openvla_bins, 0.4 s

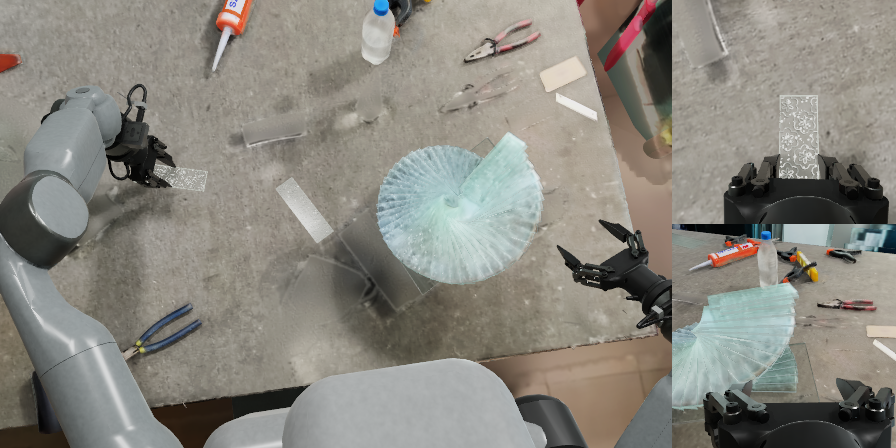R 423 19 1131, -41 -53 75, 86 -50 12, 89. L -340 -99 1335, 25 25 94, -14 97 -22, 43. Camera 1313, 0 -23 -97

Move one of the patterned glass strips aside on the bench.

128 128 128 128 128 128 255 125 127 139 128 129 130 0
